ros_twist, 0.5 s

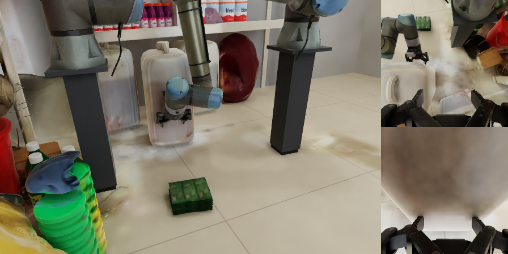R 181 72 122, 69 -7 -72, -9 -100 1, 88. L 288 243 562, -16 2 -99, 10 99 0, 88. Camera -839 280 576, 88 -25 -42, -29 -96 -3

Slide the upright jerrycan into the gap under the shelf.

right_twist: {linear: {x: 0.015, y: -0.003, z: 0.012}, angular: {x: 0.00, y: 0.00, z: 0.00}}
right_gripper: {position: 0.088}
left_twist: {linear: {x: 0.000, y: 0.000, z: 0.000}, angular: {x: 0.00, y: 0.00, z: 0.00}}
left_gripper: {position: 0.088}
